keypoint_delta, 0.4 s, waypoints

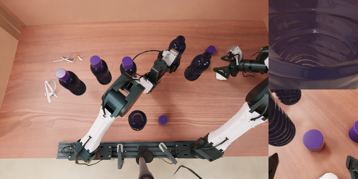R 430 699 364, -62 66 42, 63 10 77, 91. L 202 713 429, 63 14 76, 77 0 -63, 75. Camera 787, -2 95 31, 100 2 0

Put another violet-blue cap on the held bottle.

R490513534506506447456487489 L500499500496502504504502496
